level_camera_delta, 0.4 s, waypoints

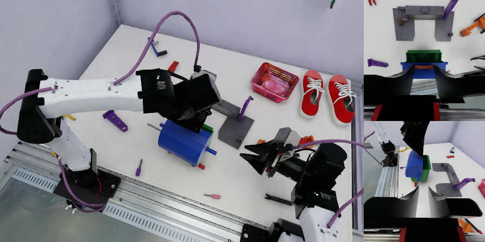R 187 628 292, -82 9 56, 56 -2 83, 26. L 31 608 384, 32 79 53, 86 -1 -51, 54. Camera 800, 1 85 53, 100 -1 0

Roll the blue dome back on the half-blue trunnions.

R500500500500500500499 L501508502481503512459
